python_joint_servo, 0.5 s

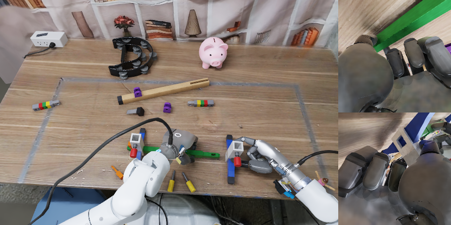R joints -77 -47 -7 -84 2 42 11, 410 -208 59, 6 87 -49, -100 7 0, 30, tips -38 -145 234, -37 -186 234, -9 -140 134, 11 -142 126, 27 -153 114. L joints 48 29 57 -119 64 38 -32, 421 -77 28, -2 -28 -96, 100 -7 0, 16, tips -37 156 225, -37 179 225, -13 148 138, 9 151 137, 24 157 119. Camera 111 -3 786, 53 2 -85, 3 -100 0
right.servo_j([-1.352, -0.824, -0.116, -1.460, 0.031, 0.731, 0.191])
right.gripper.move(0.030)
right.move_thumb(-0.038, -0.145, 0.234)
right.move_index(-0.037, -0.186, 0.234)
right.move_middle(-0.009, -0.140, 0.134)
right.move_ring(0.011, -0.142, 0.126)
right.move_little(0.027, -0.153, 0.114)
left.servo_j([0.838, 0.514, 0.992, -2.083, 1.122, 0.665, -0.559])
left.gripper.move(0.016)
left.move_thumb(-0.037, 0.156, 0.225)
left.move_index(-0.037, 0.179, 0.225)
left.move_middle(-0.013, 0.148, 0.138)
left.move_ring(0.009, 0.151, 0.137)
left.move_little(0.024, 0.157, 0.119)

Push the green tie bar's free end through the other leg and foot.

right.servo_j([-1.381, -0.824, -0.109, -1.552, -0.022, 0.639, 0.154])
right.gripper.move(0.000)
left.servo_j([0.838, 0.514, 0.993, -2.083, 1.122, 0.666, -0.560])
left.gripper.move(0.000)
